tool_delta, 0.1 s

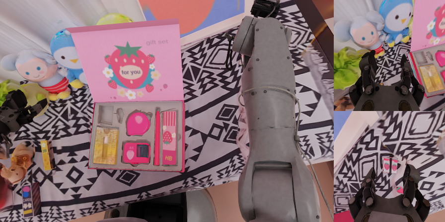R 178 642 333, 18 90 39, 92 -1 -40, 78. L -492 517 162, 21 59 78, 97 0 -26, 65. Camera 705, -16 96 21, 99 16 0

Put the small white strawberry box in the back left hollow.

R501500504500499501501 L500500500500500500501
